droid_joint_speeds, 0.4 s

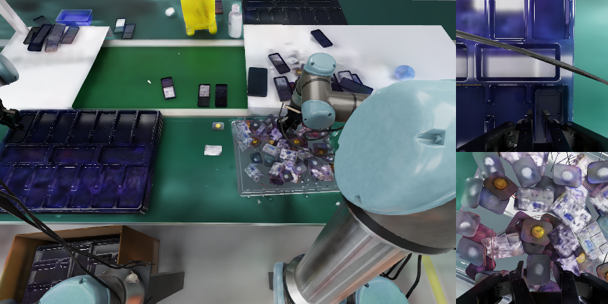R joints 83 -70 114 -134 -89 -34, 543 -238 32, 1 3 -100, -44 90 2, 49. L joints 120 -56 83 -117 -90 30, 527 762 74, 0 0 -100, 1 100 0, 17. Camera 75 2 741, 46 -1 -89, 0 -100 1

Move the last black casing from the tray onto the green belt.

[0.00, 0.00, 0.00, 0.00, 0.00, 0.00, 0.89, 0.00, 0.06, 0.05, -0.11, 0.00, 0.00, 0.80]
